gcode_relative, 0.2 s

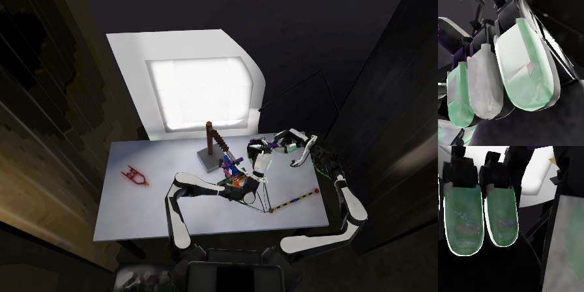R 481 -200 324, -18 94 29, -97 -22 10, 17, tips 45 98 72, 49 55 77, 24 79 11, 36 79 -5, 51 78 -21. L 461 -87 380, 98 7 -18, 19 -44 87, 16, tips 21 -96 66, 22 -52 69, 16 -78 7, 32 -76 -5, 50 -74 -17. Camera -192 45 1306, 56 2 -83, 3 -100 0

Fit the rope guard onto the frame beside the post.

T1 G91 G1 X0.0 Y0.0 Z0.0 A0.0 B0.0 C0.0 S0.0
T2 G91 G1 X-1.0 Y-1.7 Z-1.5 A0.4 B-0.6 C-0.6 S41.9
T2 M100 (thumb) -0.5 -4.6 1.2
T2 M100 (index) -0.1 4.4 1.4
